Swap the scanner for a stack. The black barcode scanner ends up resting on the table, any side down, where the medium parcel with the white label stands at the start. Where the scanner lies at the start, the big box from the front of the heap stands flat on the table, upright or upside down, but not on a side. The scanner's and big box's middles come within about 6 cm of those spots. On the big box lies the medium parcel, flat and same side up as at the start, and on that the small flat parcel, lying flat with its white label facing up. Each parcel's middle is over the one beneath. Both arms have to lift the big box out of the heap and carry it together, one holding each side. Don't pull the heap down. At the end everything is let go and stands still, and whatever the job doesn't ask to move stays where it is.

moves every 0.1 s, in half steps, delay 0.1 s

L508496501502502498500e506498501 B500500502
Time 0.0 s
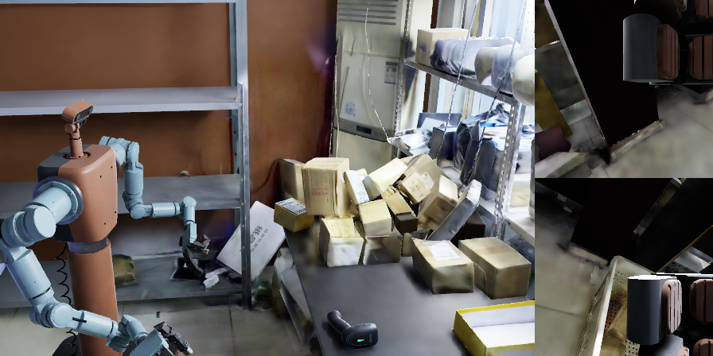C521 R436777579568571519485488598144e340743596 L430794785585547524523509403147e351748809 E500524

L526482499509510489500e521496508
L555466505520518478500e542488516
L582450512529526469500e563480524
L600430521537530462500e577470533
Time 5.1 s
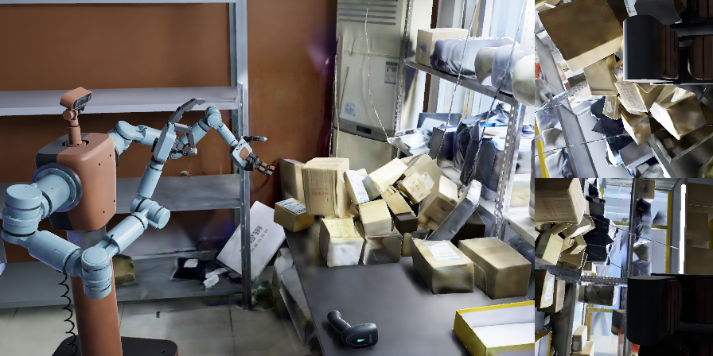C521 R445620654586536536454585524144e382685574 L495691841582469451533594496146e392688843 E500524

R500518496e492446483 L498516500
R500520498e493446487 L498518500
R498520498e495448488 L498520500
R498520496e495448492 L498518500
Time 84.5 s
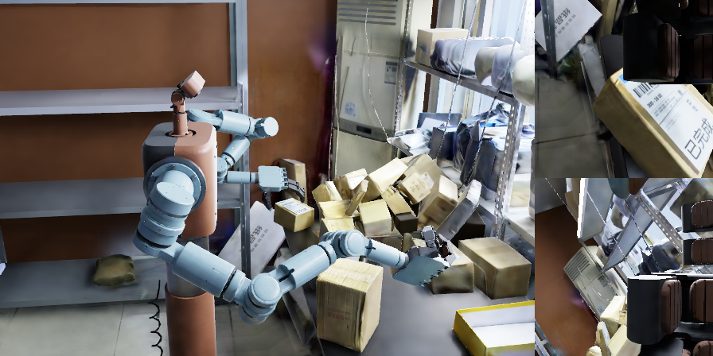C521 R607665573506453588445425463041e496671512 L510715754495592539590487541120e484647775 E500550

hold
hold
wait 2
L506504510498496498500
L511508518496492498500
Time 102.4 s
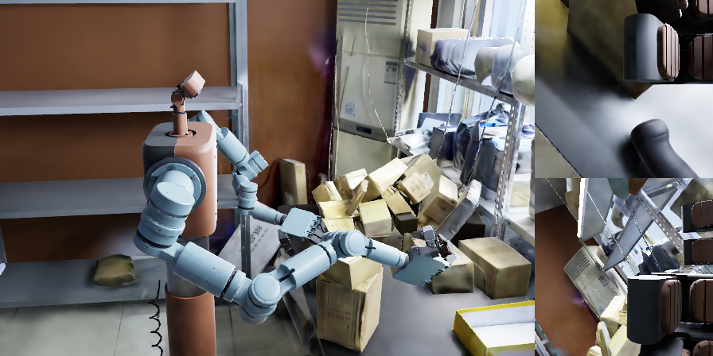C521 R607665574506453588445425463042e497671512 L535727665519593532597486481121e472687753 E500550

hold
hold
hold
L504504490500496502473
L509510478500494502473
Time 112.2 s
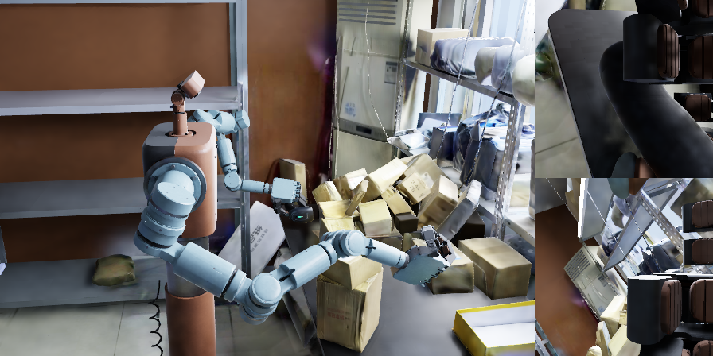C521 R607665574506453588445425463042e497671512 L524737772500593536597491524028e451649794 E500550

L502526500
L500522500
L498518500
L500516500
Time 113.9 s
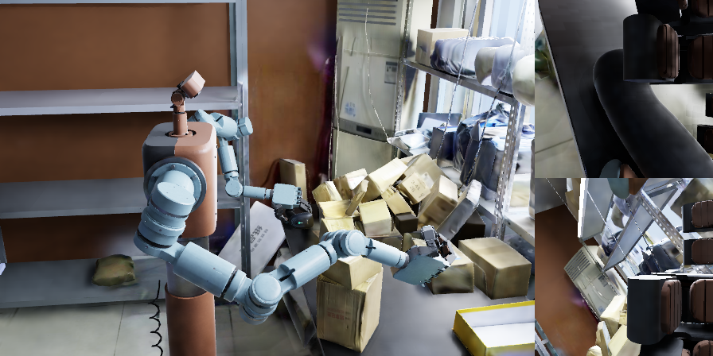C521 R607665574506453588445425463042e497671512 L525743772501593536597490523065e454654791 E500550

L500500500500500500507
L498488500500500500507
L500476500500500500507
L502478500
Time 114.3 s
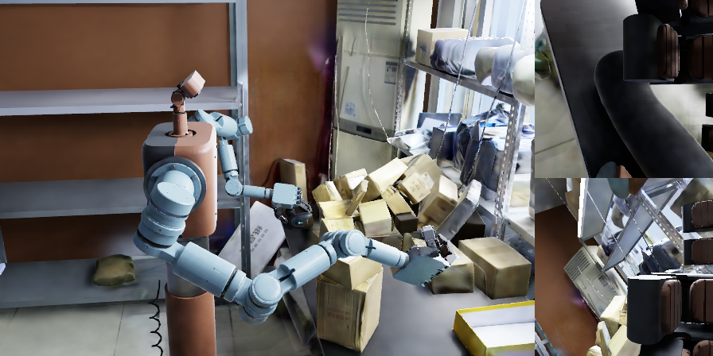C521 R607665574506453588445425463042e497671512 L525742772500593536597491523071e453653792 E500550

L500478502
L498474502500500498500
L498470502
L498472502498500496500
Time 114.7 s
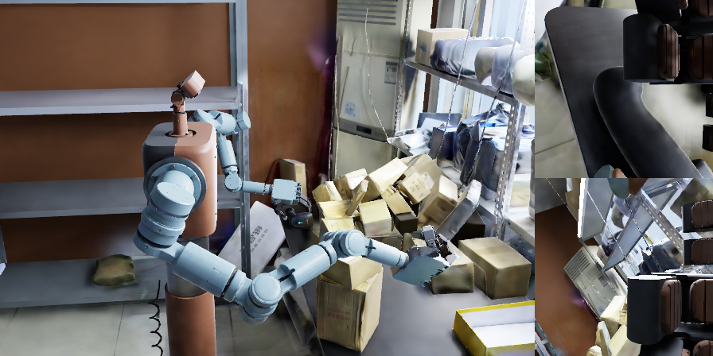C521 R607665574506453588445425463042e497671512 L524737772501593536597490523073e451649794 E500550

L498472502
L494474504500500494500
L492474508500500490500
L488476508500500490500
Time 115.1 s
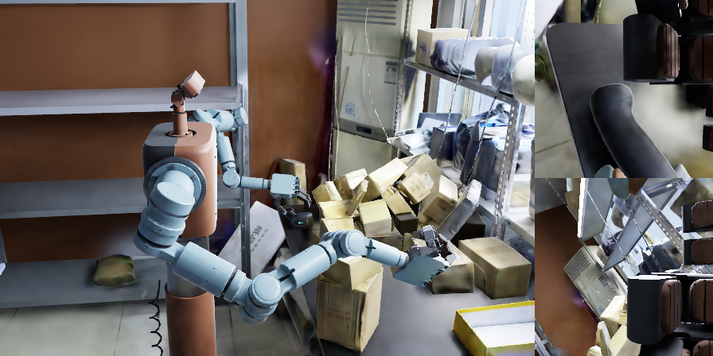C521 R607665574506453588445425463042e497671512 L524731773505593536596486523073e449646795 E500550

L488476506500500490500
L488476506498500492500
L490476506498500492500
L492478508500500490500
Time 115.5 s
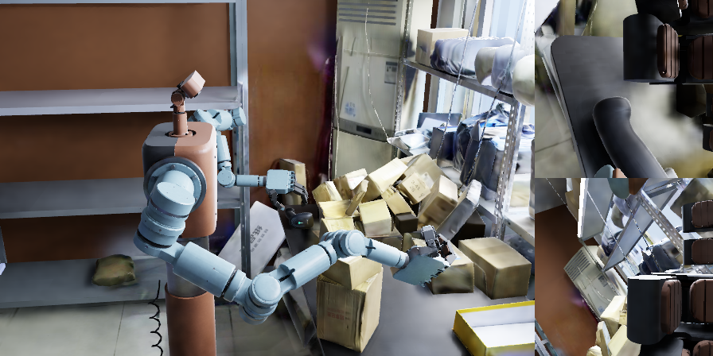C521 R607665574506453588445425463042e497671512 L521726774512593535595479523073e447645795 E500550

L494488504
hold
hold
hold
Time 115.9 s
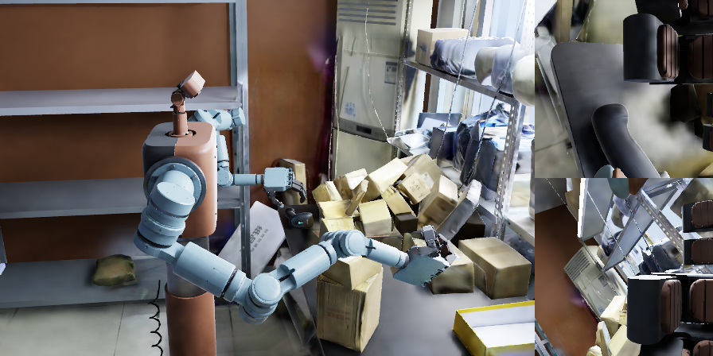C521 R607665574506453588445425463042e497671512 L520724775515593535594476523073e446645796 E500550

hold
B501504501
B502509501
B503514502
B504517502
B504518502
B504518501
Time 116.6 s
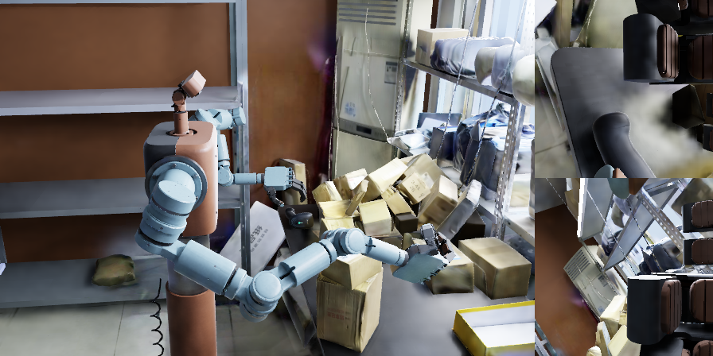C521 R607665577506453588445425463042e497671515 L521724778515593535594476523073e446645799 E500550

B504518501
B504518502
B504518502
B504518502
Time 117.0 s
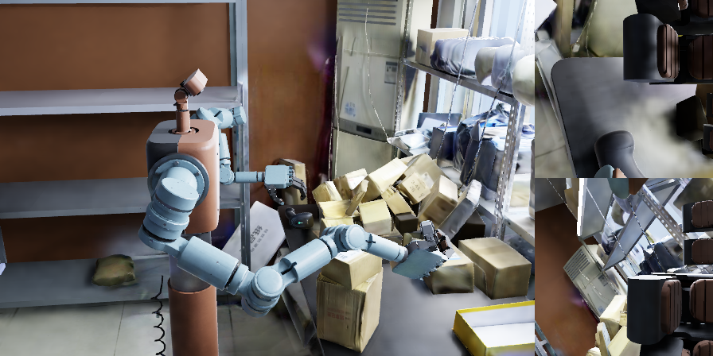C521 R608665582506453588445425463042e498671520 L521724783515593535594476524073e447645804 E500550

B504518502
B504518502
B505518502
B505517501
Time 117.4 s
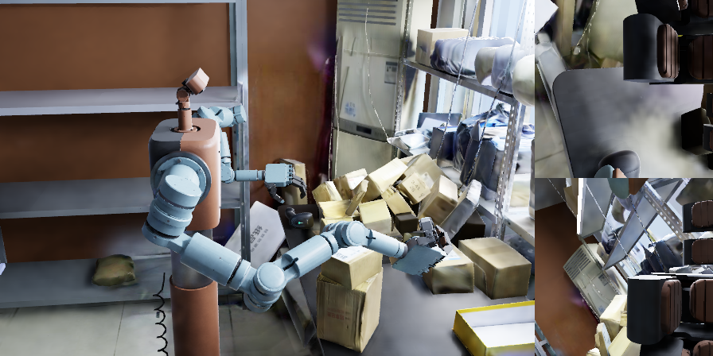C521 R609665588505453588445425463042e499671525 L521724788515593535594476524073e447645809 E500550

B504517502
B504517502
B504518502
B504518502
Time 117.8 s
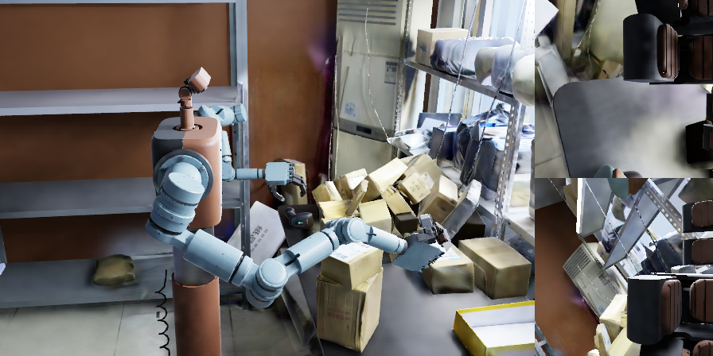C521 R610665593505453588445425463042e501671530 L522724793515593535594476524074e447645813 E500550

B504518502
B504518502
B504518502
B504518501
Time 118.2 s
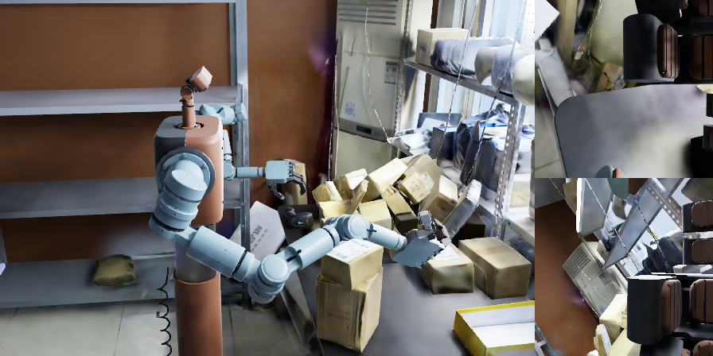C521 R611665598505453588446425463042e502671535 L522724798515593535594476525074e447645818 E500550

B504518502
B504518502
B504518502
B504518502
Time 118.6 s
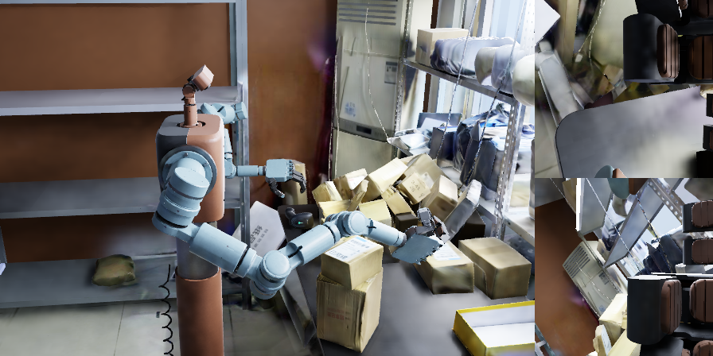C521 R612665604505453588446425462042e503671540 L522724803514593535594476525074e447645823 E500550

B504518502
B504518501
B504518502
B504518502
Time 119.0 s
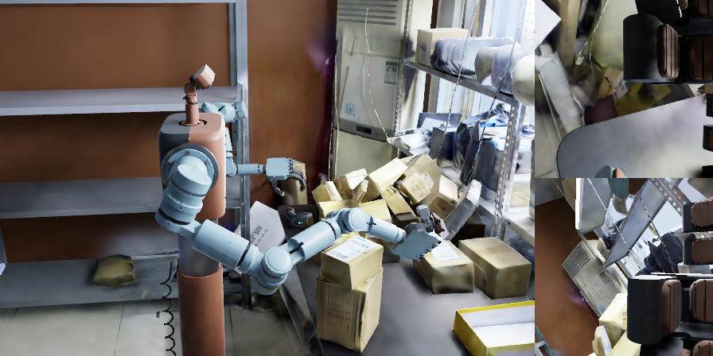C521 R613665609504453588446425462042e504671545 L522724808514593535594476525074e447645828 E500550

B505518502
B505518502
B505518502
B504517502
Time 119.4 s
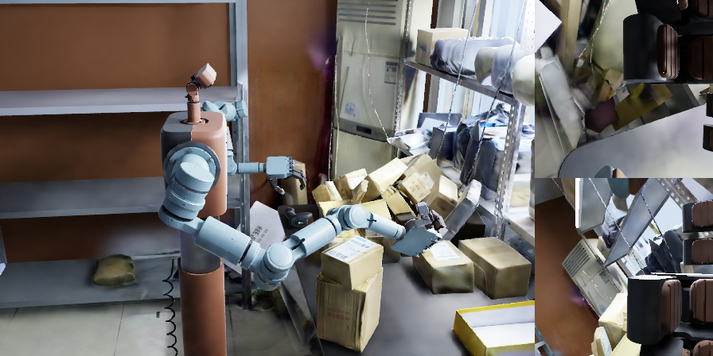C521 R614665615504453588446425462042e505671550 L522724814514593535594476526074e447645833 E500550

B504517502
B504517501
B504518502
B504518502
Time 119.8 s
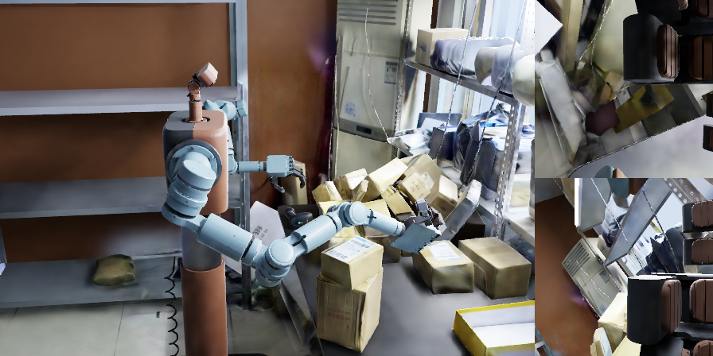C521 R614665620504453588446425462042e506671555 L522724818514593535594476526074e448645837 E500550

B504518502
B504518502
B504518502
B504518502
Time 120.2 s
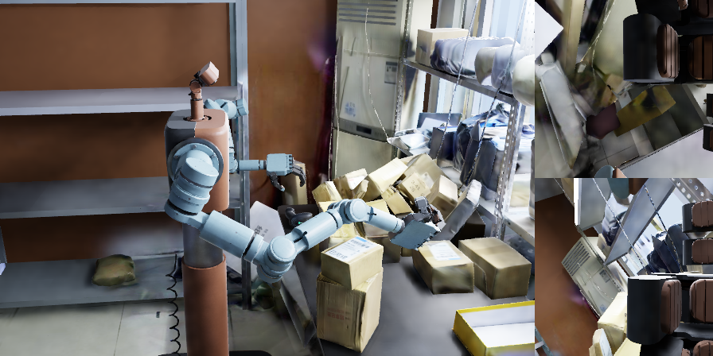C521 R615665625503453588446425462042e507671560 L522724824514593535593476526074e448645842 E500550

B504518502
B504518501
B504518501
B504518502
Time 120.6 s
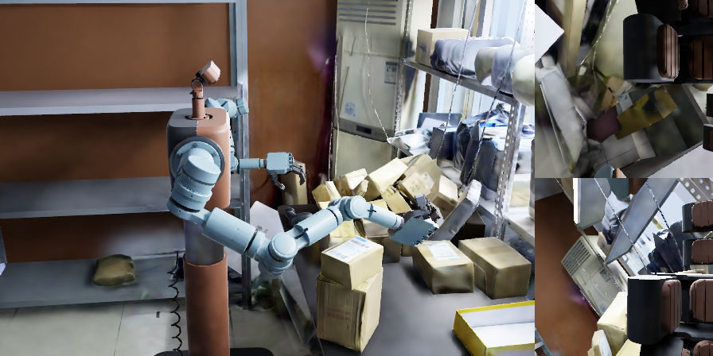C521 R616665631503453588446425461042e508671565 L523724829514593535593476526074e448645847 E500550

B504518502
B504518502
B504518502
B504518502
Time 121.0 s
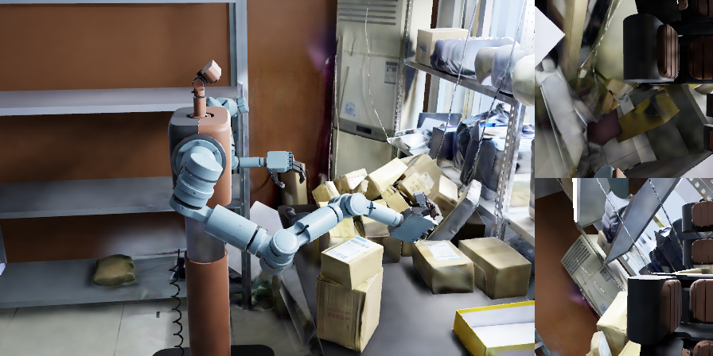C521 R617665636503453588446425461042e509671570 L523724834514593535593476527074e448645852 E500550

B504517502
B504517502
B504517502
B504518502
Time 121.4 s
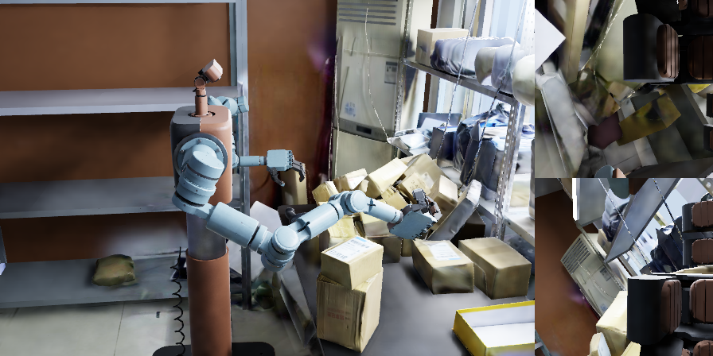C521 R617665641503453588447425461042e510671575 L523724839514593535593476527074e448645856 E500550

B505518502
B504513501
B503508500
hold
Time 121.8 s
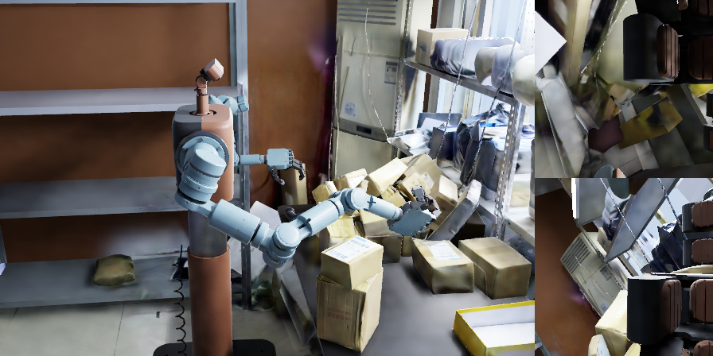C521 R618665646502453588447425461042e511671579 L523724843513593535593476527074e448645861 E500550

hold
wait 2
R497508518492498499500e503500508
R485532565470490494500e509498535
R466556622447480488500e515498565
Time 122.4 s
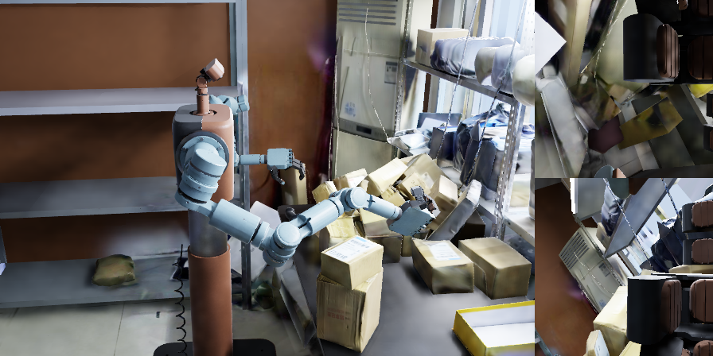C521 R617667650500459591446423465042e511671583 L523724844514593535593476527074e448645861 E500550

R447566658427472480500e515494589
R434562669416468469500e510490605
R427546665415468461500e501488612
R424522650419470455500e493484610
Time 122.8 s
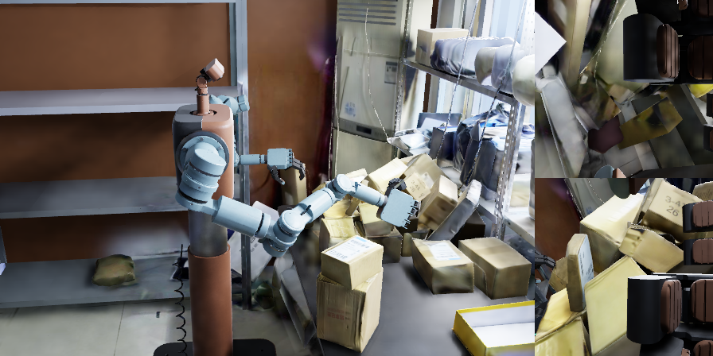C521 R606681683477518596435424499042e514669601 L523724844514593535593476527074e448645861 E500550

R430500625431476456500e486484595
R444488594451484464500e484486575
R465486555472490476500e488490543
R486494521491496491500e497496514
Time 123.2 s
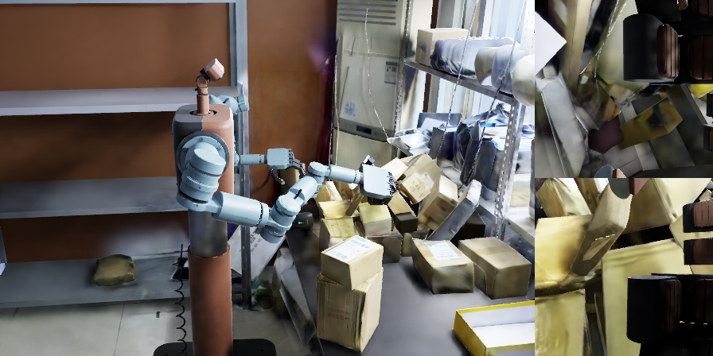C521 R592681707476566572414451517043e512666620 L523724844513593535593476528074e448645861 E500550

hold
hold
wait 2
R490504501493504491506
R482508502487510485506
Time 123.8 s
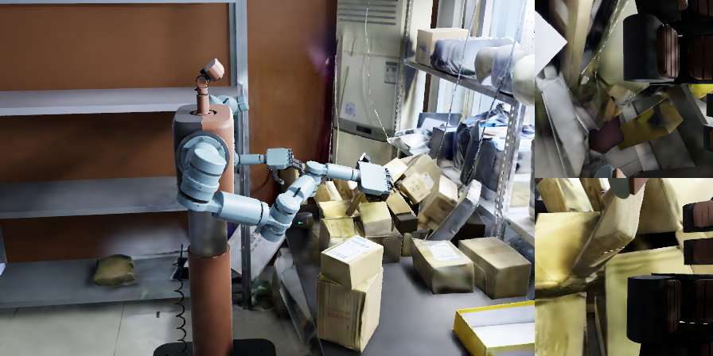C521 R591681708479569569412455518044e511666622 L522724844513593535593476528074e447645861 E500550

R477512508487510485507
R477514508487510485506
R485516513493506491500e475516530
R490520519496502496500e476512528
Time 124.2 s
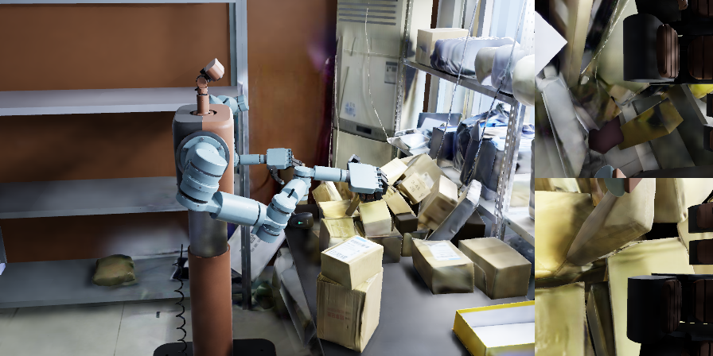C521 R588683709493577563410468529051e508668627 L522724844513593535593476528074e447645861 E500550

R493514511
R495512512
R497518516
R497512512
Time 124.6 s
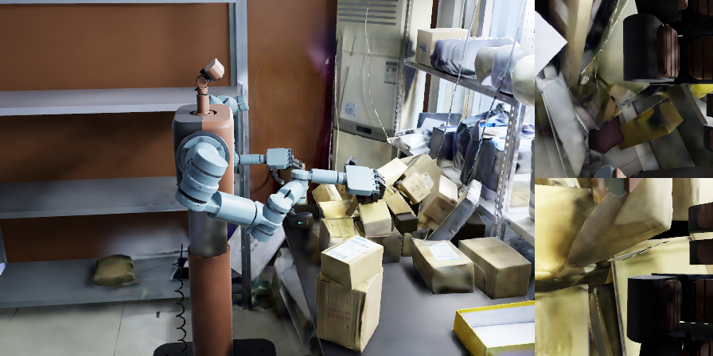C521 R586687712494578563410469530052e505670631 L522724844513593535593476528074e447645861 E500550

R495514512
R494518518
R497514514
R497512512
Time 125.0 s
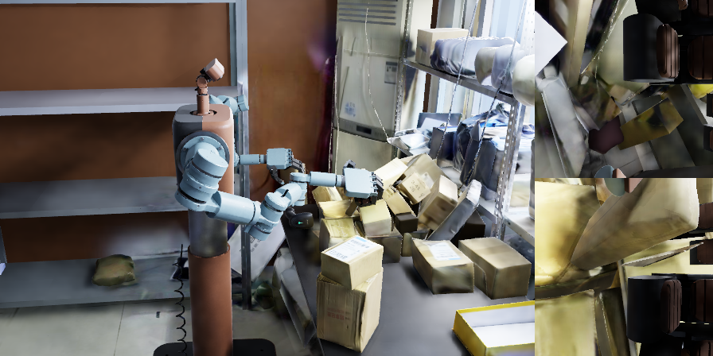C521 R586690715494578563410469530052e502670634 L522724844513593535593476528074e447645861 E500550

R495518516
R495514514
R498506506
R500502502
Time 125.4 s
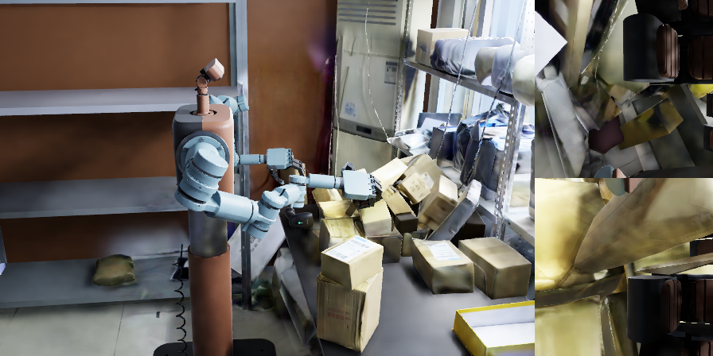C521 R585693718494578563410469530052e500670637 L522724844513593535593476528074e447645861 E500550

R494498503500500500487
R490494503500500500487
R492496503500500502464
R496498502500500500468
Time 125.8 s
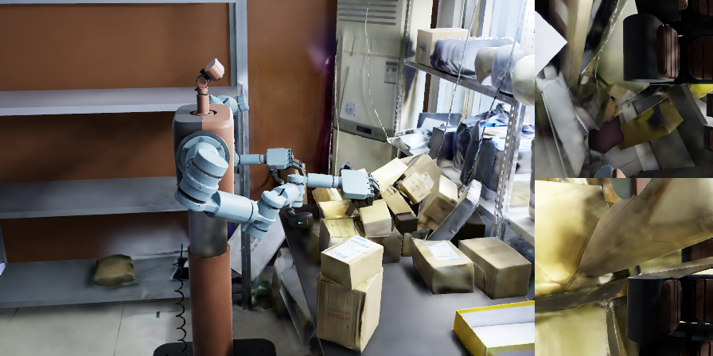C521 R583693719494578562410469530031e500670637 L522724844513593535593476528074e447645861 E500550

R500498500502500500483
R500500500500500500484
R500500500500500500485
R500500500500500500485
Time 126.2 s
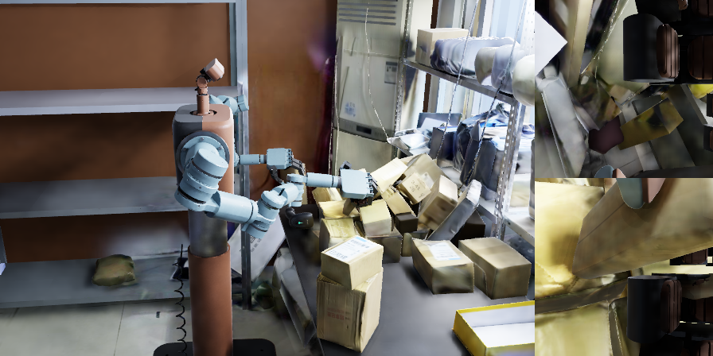C521 R583692719494578562410469530022e500670637 L522724844513593535593476528074e447645861 E500550

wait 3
R494490497
R489478493
R492484495
R494484496
R493478491
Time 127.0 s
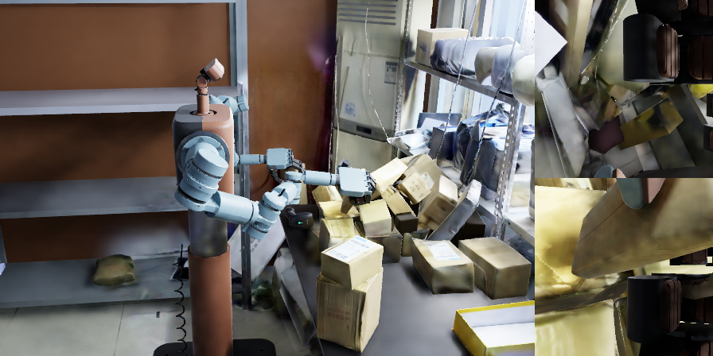C521 R581690718494578562410469530021e501670636 L522724844513593535593476528074e447645861 E500550

R491474491
R494484496
R500484496496502498490
R501476490494502496490
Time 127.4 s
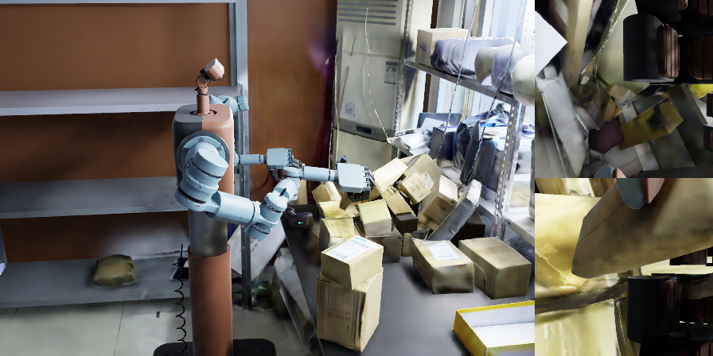C521 R580685716494579561410470531021e502670634 L522724844513593535593476528074e447645861 E500550

R501472492496500496490
R501474492496500496490
R501480492496502496490
R503480492496502496490
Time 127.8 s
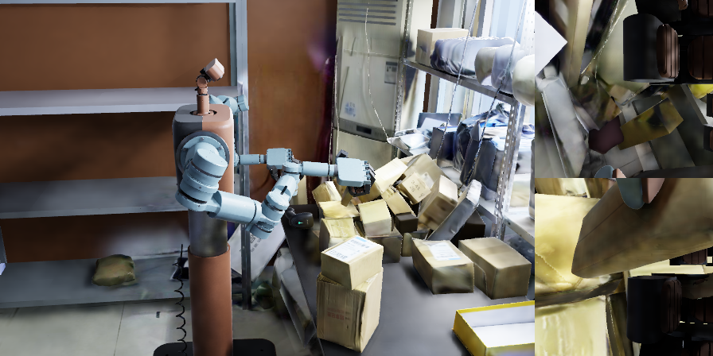C521 R580680715497581559409473532021e504668633 L522724844513593535593476528074e447645861 E500550

R505476492494502496490
R505474492495502494490
R505474492495502494490
R505474490494502496490
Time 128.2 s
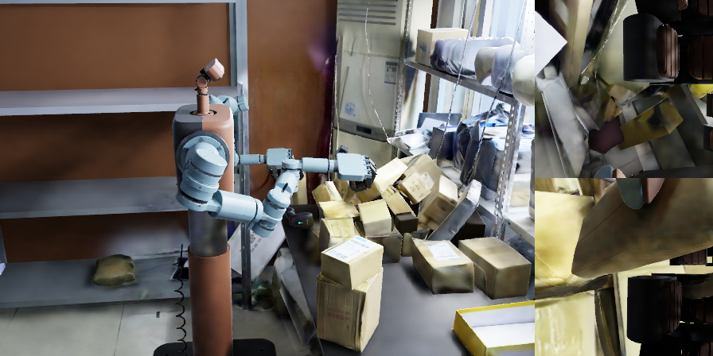C521 R581675713502583555409479535021e505667633 L522724844513593535593476528074e447645861 E500550

R505476492496500496490
R505478492494500496490
R505476490492502495490
R505472490495502494490e498500504
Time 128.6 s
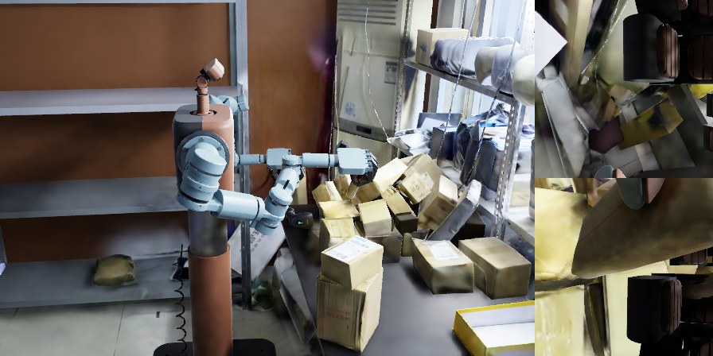C521 R582670711505586551408484536021e506665633 L522724844513593535593476528074e447645861 E500550

R505474490495502494490e496502504
R505476492494502496490
R505476492496502496490
R502486496
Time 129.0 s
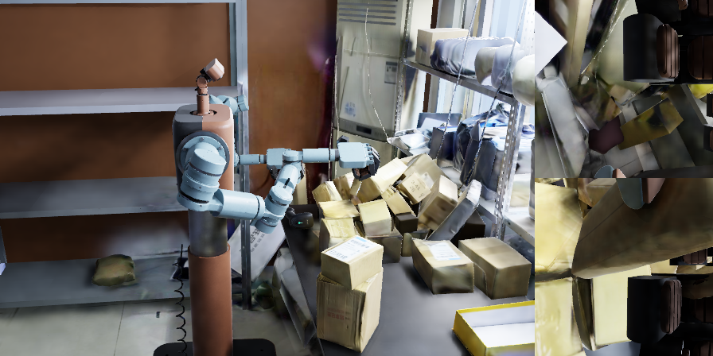C521 R583665708509588547408489538021e507664633 L522724844513593535593476528074e447645861 E500550

R500496500
R500500498
hold
hold
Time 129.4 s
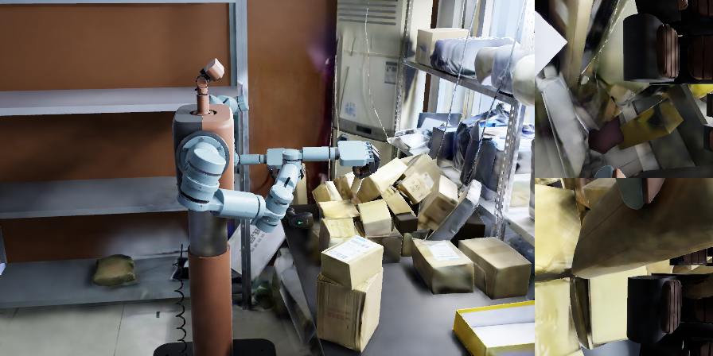C521 R583663708510588547408490539021e507663633 L522724844513593535593476528074e447645861 E500550

hold
R500504504502498500490e500502498
R499510512512492505490e499512490
R496518520525486510490e498526482
R492524523539484515490e496538472
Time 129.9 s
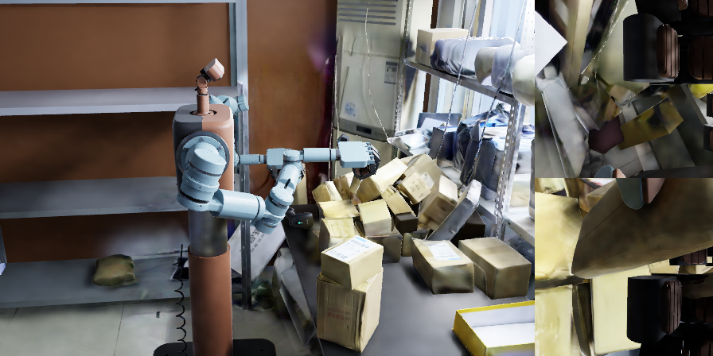C521 R583664710506584554407485534021e507666631 L522724844513593535593476528074e447645861 E500550

R488522521548480520490e493546465
R485516515556478523490e486556457
R484506503564480524490e480562452
R483494485570482524490e473564445
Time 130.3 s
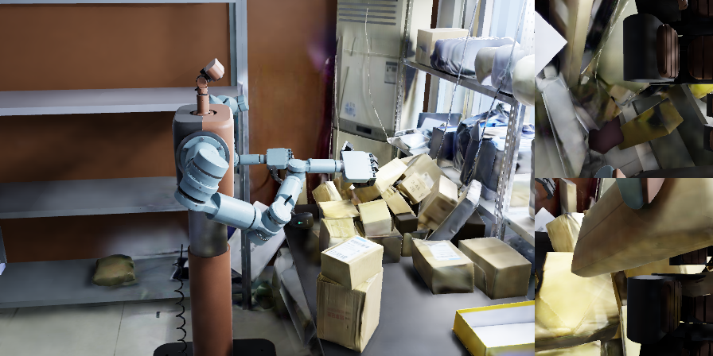C521 R580667715484554583408462507021e504676623 L522724844513593535593476528074e447645861 E500550

R485486463572484524490e465564441
R485478441570486522490e457562440
R487472421569488520490e451558442
R488470409565490520490e449552443
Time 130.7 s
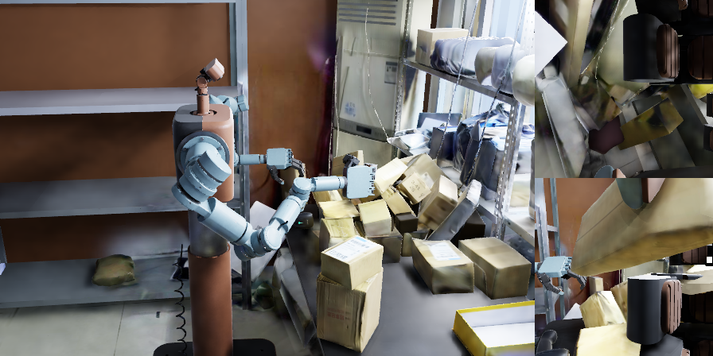C521 R576662707467497594417453469021e496689611 L522724844513593535593476528074e447645861 E500550

R484472402557490515490e448544445
R482472400549492512490e448536449
R484478406541494510490e451528458
R485482422534496507490e459522466
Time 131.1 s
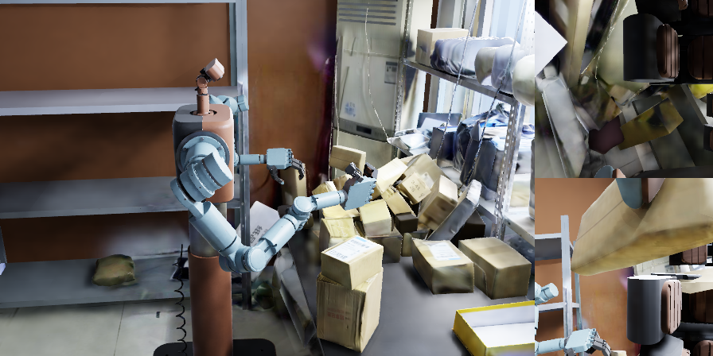C521 R572654686463453580426463444021e486698600 L522724844513593535593476528074e447645861 E500550

R487492443522496504490e470514475
R491494467512498503490e483508485
R499500488e495502494
R500500498
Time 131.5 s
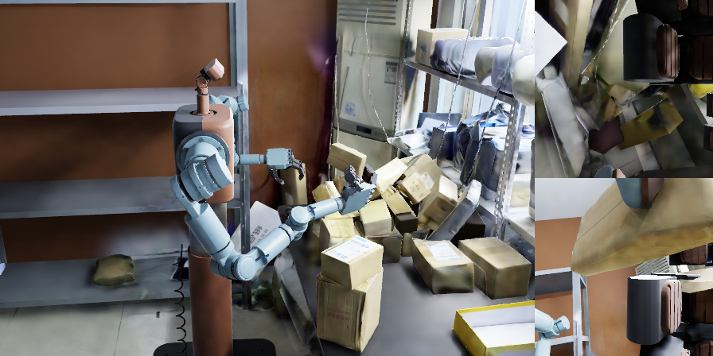C521 R570652675463441572428469438021e480702595 L522724844513593535593476528074e447645861 E500550

hold
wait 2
R498498500502498500490e498500502
R496496498508496503490e496502502
R495492494516492505490e494502501
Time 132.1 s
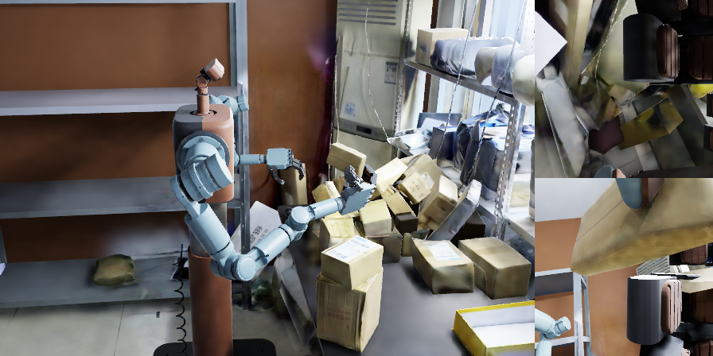C521 R569652675463439570429470437021e479702595 L522724844513593535593476528074e447645861 E500550

R493490489521488508490e492504501
R491488485529484511490e490504501
R488484479535480513490e488504501
R488484473539478515490e486506501
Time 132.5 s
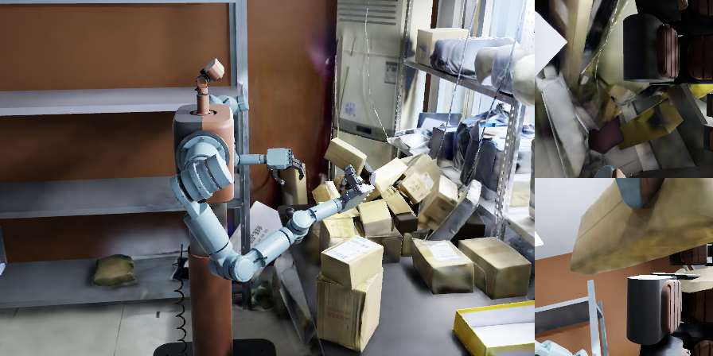C521 R568649672461424553438479424021e477702595 L522724844513593535593476528074e447645861 E500550

R489484463547476518490e484506503
R490486455548474520490e482506500
R490488447552470523490e482506498
R489490439554468521490e480508504
